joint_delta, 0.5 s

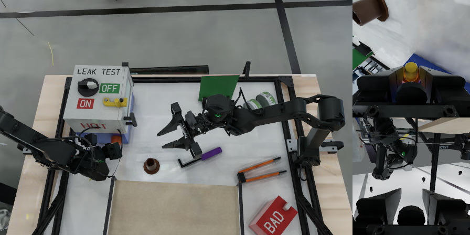R joints -9 101 57 45 -32 1, -8 51 266, -39 92 0, -92 -39 1, 36. L joints -22 63 20 -25 -43 -113, 34 240 66, 53 -50 -69, 3 82 -57, 24. Camera -304 9 1034, 43 0 -90, -1 -100 -1

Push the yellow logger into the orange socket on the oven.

R500500500500500500501 L500503502497498497513
